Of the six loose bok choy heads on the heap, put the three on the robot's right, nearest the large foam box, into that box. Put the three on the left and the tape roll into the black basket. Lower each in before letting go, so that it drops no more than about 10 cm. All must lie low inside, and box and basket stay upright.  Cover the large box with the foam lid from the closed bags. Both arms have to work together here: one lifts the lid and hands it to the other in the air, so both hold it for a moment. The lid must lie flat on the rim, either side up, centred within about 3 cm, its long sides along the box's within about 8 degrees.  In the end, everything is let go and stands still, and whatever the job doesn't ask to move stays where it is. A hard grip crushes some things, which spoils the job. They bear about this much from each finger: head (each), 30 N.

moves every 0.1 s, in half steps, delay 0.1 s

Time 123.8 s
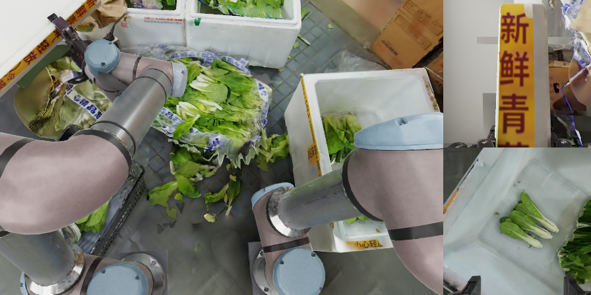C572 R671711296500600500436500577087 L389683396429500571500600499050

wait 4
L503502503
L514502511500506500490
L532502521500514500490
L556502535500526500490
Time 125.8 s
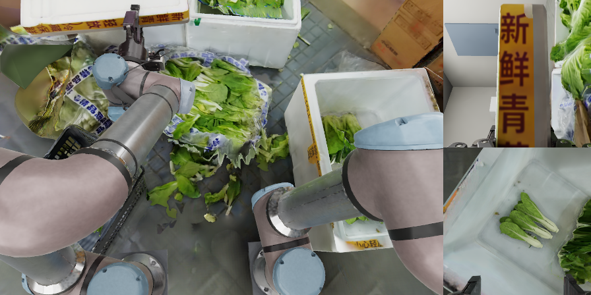C572 R671711296500600500436500577087 L452684406512501599500600499050

L735502390502596500490
L718502374502592500490
L698502363502586500490
L676502358500580500490
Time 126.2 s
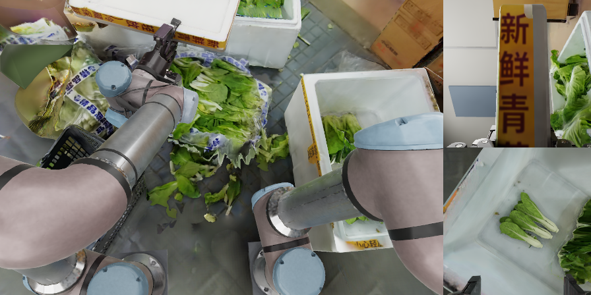C572 R671711296500600500436500577087 L480684393549500587500600500050

L652502359500574500490
L627502368500566500490
L604502381500556500490
L579500401500544500490
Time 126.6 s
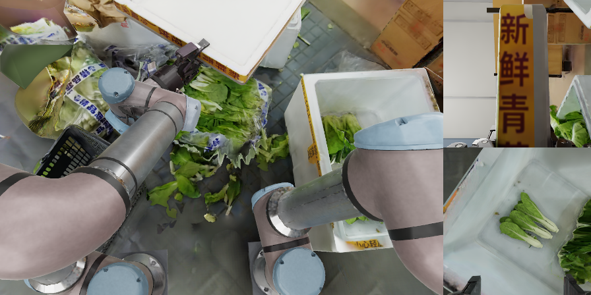C572 R671711296500600500436500577087 L497685377573500569500600500050

L555500426500532500490
L535500452502520500490
L521500472502512500490
L511500486502506500490
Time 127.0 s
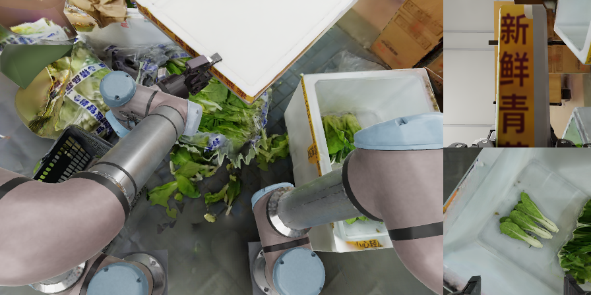C572 R671711296500600500436500577087 L504685369581500559500600500050

L506498493
L503498497
hold
hold
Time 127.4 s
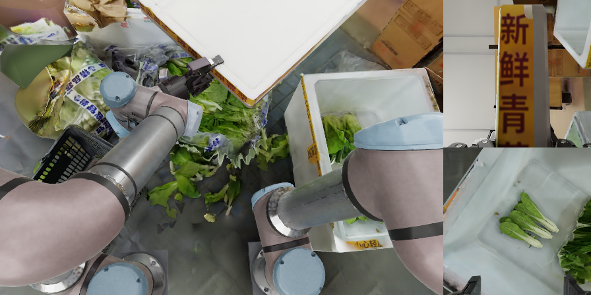C572 R671711296500600500436500577087 L504685368582500558500600500050

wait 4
R497502503
R490504510501504504500
R479510522502510511500
R461516537504516519500
R445522554507524526500
R426526568507532534500
R407526580505540542500
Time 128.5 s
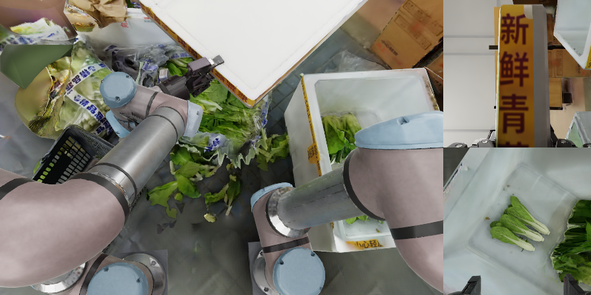C572 R666713301492600502442493581087 L504685368582500558500600500050

R390526591503546550500
R374522599498554557500
R358516606492560564500
R347506610487564571500
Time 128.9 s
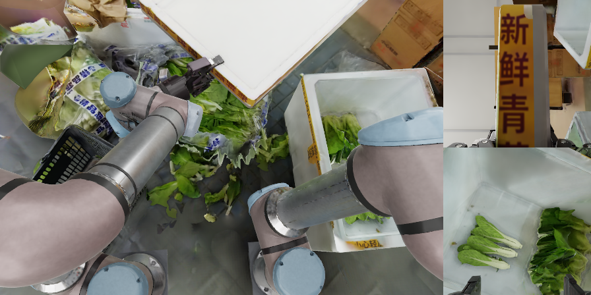C572 R652716312472596507462482591087 L504685368582500558500600500050

R336496612477568577500
R330484614468572581500
R326472613459574585500
R324460613448574587500
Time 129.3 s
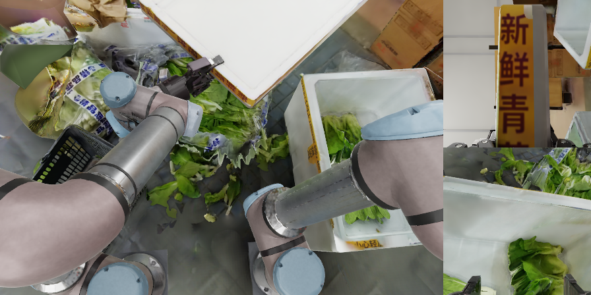C572 R632716325446583511495484599087 L504685368582500558500600500050

R326448611440574587500
R331438610429572589500
R339430608422568587500
R348424606413564587500
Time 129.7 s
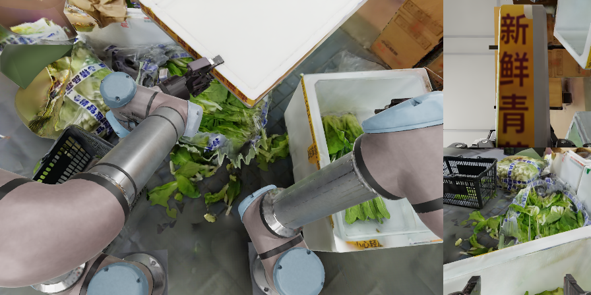C572 R611709339422561513527513595087 L504685368582500558500600500050

R358422604407558586500
R371420601404554583500
R384422600401548579500
R397424596400542574500
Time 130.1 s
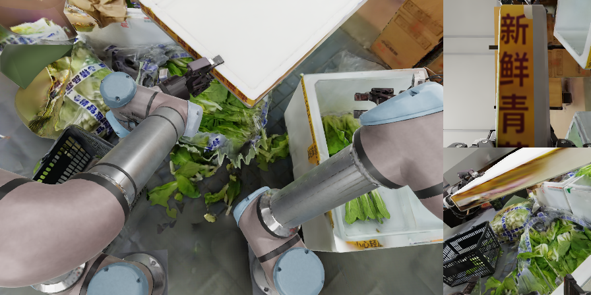C572 R595700351408536516535558574087 L504685368582500558500600500050

R408430592403536571500
R420436587406532565500
R431444581411526560500
R441452575419522554500
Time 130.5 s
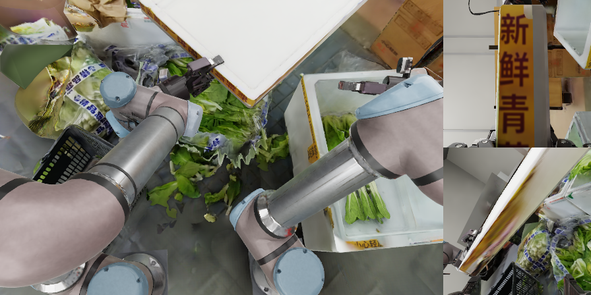C572 R584691361403515520522589539087 L504685368582500558500600500050

R451460567427518545500
R461468557436514539500
R469476547450510530500
R479484532464506523500
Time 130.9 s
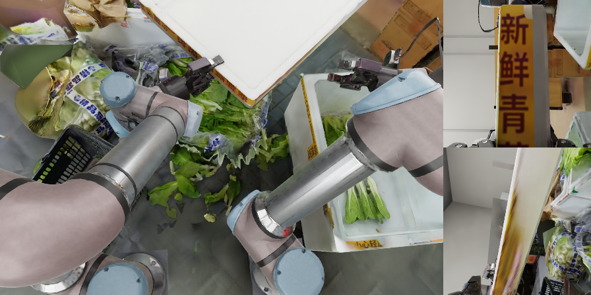C572 R578686369403503524506599510087 L504685368582500558500600500050

R487490522477504513500
R493496513486502507500
R496498507493502505500
R497500503
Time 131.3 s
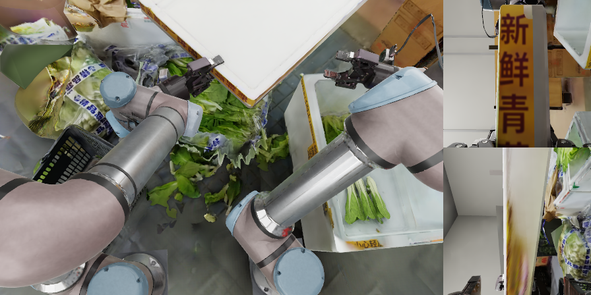C572 R576685372403500526500600501087 L504685368582500558500600500050

hold
hold
hold
hold
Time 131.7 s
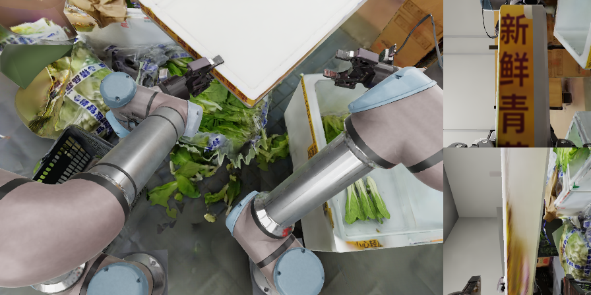C572 R576685372403499526499600500087 L504685368582500558500600500050

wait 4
R451500516
R360498543500498502500
R312496553
R334494546
R381496529
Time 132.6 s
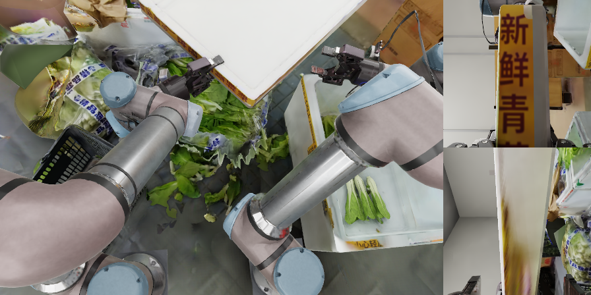C572 R561685377403499525499600500087 L504685368582500558500600500050

R431496516
R466496507
R483496502
R491498502
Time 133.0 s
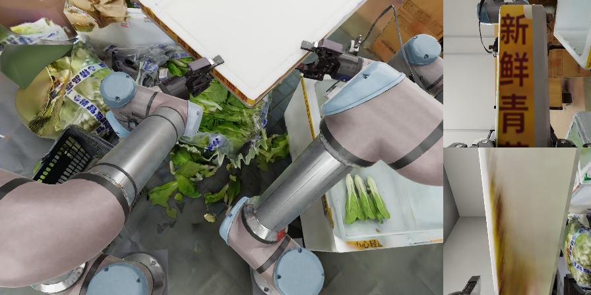C572 R553685378403499525498600499087 L504685368582500558500600500050

R498498502
hold
hold
hold
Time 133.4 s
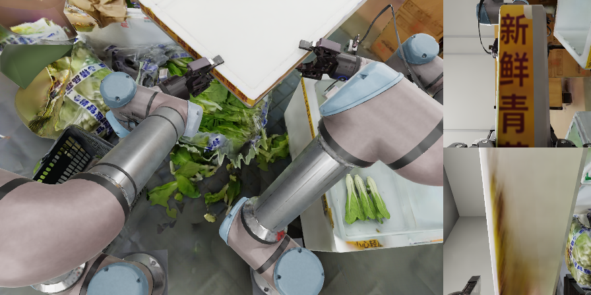C572 R552685379403499525499600500087 L504685368582500558500600500050

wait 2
R502500498500500500460
R502500498500500500460
R500500498500500500460
hold
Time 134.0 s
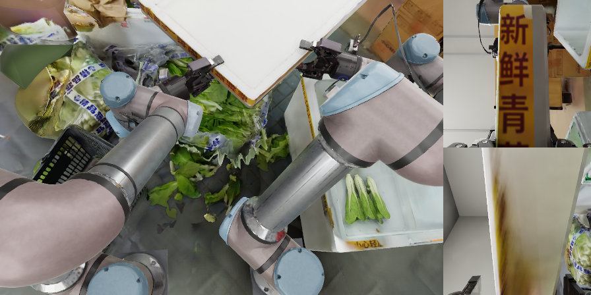C572 R552685378403499525499600500070 L504685368582500558500600500050

R498500500500500500460
R498500500500500500460
R498500500498500500460
R498500500498500500460
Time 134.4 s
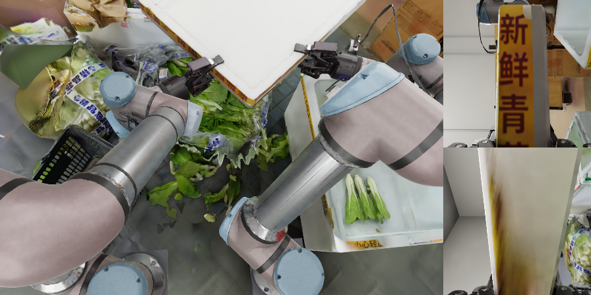C572 R553685378403499525499600500050 L504685368581500558500600500050

R498500500498500500460
hold
hold
hold
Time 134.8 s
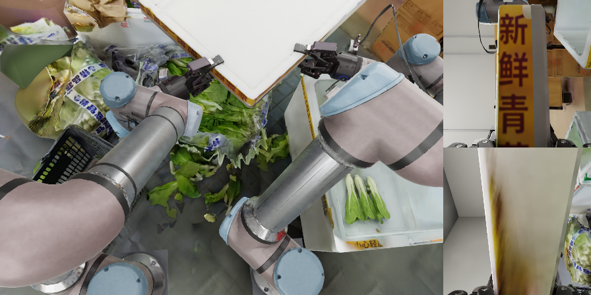C572 R552685378403499525499600499050 L504685368581500558500600500050

hold
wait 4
L500500498500500500531
L500500498500500500531
L500500498500500500531
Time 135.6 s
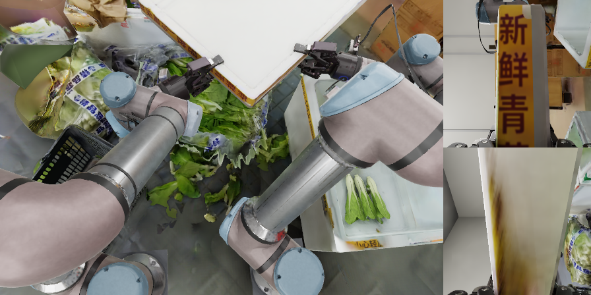C572 R552685378403499525499600499050 L504685368581500558500600500050

L500500498500500500531
L500500498500500500530
L500502498500500500516
hold
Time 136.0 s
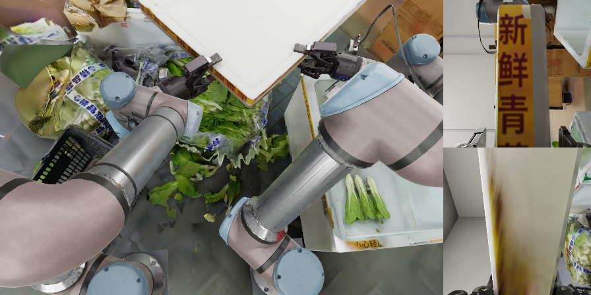C572 R552685378403499525499600499050 L504685368581500558500600500081

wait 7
L491500494
L480500487
L471500481
L464500476
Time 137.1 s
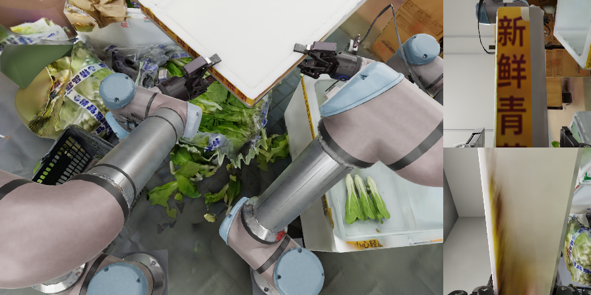C572 R552685378403499525499600499050 L503685367581500558500600500081

L461500473
L459500471
L459500471
L459500471
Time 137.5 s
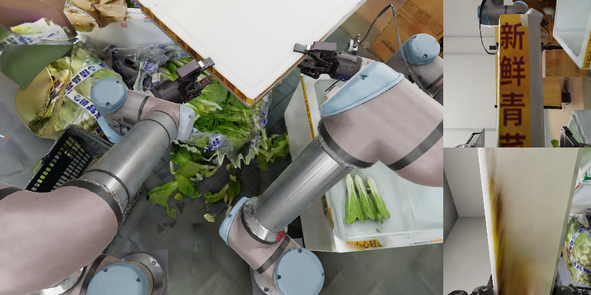C572 R552685378403499525499600499050 L498685364581500558500600500081

L466500476
L456482468
L443464461
L425436449
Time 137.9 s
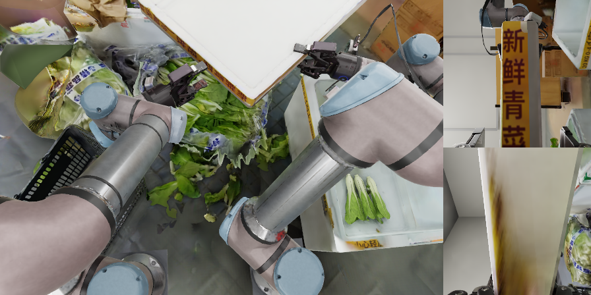C572 R552685378403499525499600499050 L494684360581500558500600500081

L413414438
L429426450
L451446463
L472468478
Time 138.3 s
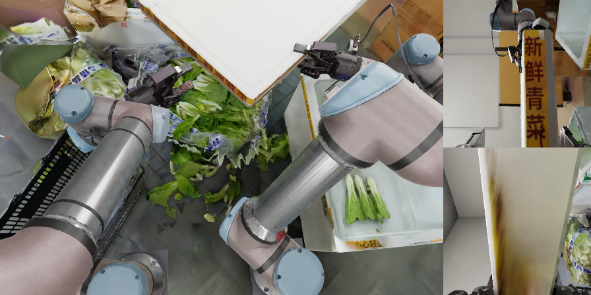C572 R552685378403499525499600499050 L485675354581500558500600500081

L486482489
L493492496
L496496499
hold
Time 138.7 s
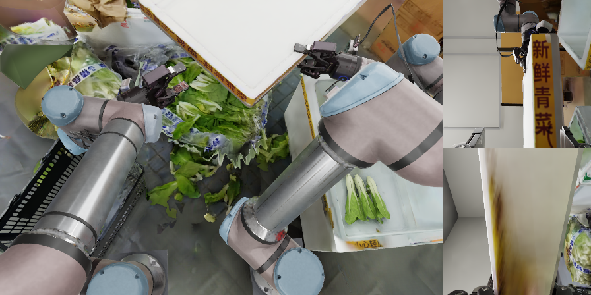C572 R552685378403499525499600499050 L483673353581500558500600500081

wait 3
R500500502
R496504507500502500490
R492508519500506500490
R487512530500512500490
R480518543500518500490
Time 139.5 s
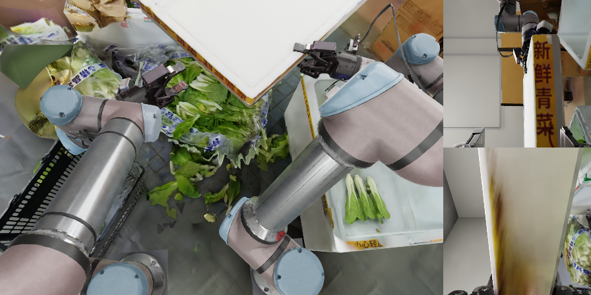C572 R552685380404499527499600499050 L483673353581500558500600500081

R476524554500524500490
R472528563500530500490
R470532573500534500490
R468536581500540500490
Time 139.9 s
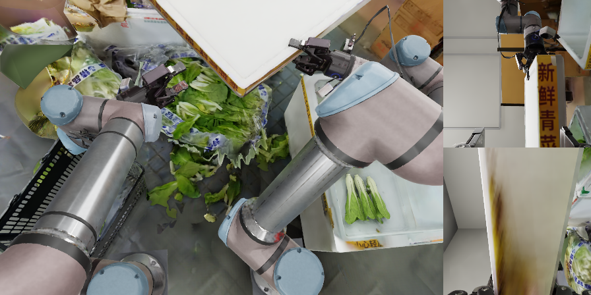C572 R549688386407499537499600499050 L483673353581500558500600500081

R469540587500544500490
R472544592500548500490
R475546595500552500490
R479550594500556500490
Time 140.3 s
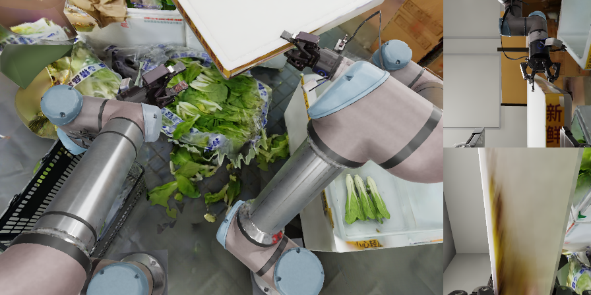C572 R545693397415499553499600499050 L483673353581500558500600500081

R486550591500558500490
R494552585500562500490
R501552578500564500490
R510552568498566500490
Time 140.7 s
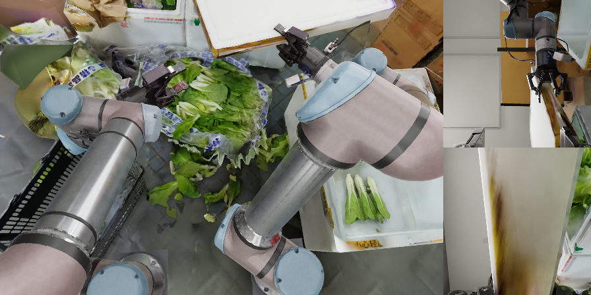C572 R544699408431500572499600500050 L483673353581500558500600500081

R517552555498568500490
R526552542498570498490
R533552526498572498490
R543552511500574498490
